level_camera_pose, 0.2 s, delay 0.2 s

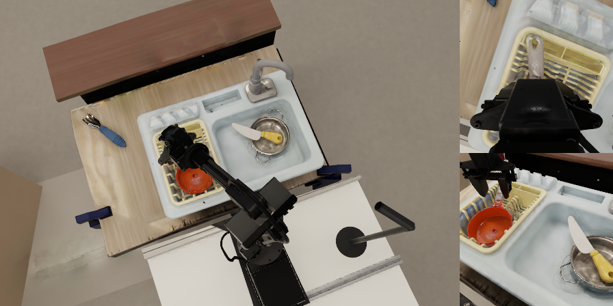R -123 910 264, -12 99 12, 76 2 65, 41. Camera 1001, 0 96 28, 100 0 0
R469727316488599512576502565041

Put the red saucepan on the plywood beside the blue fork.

R468727316488598513576501565042
